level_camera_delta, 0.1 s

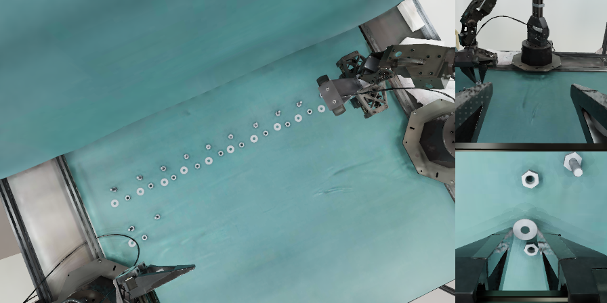R 316 735 226, 3 100 -1, -42 2 91, 19. L -45 453 -161, 89 -3 45, 45 0 -89, 62. Camera 760, 0 99 11, 100 0 0

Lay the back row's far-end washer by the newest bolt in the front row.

R484473494500500504481
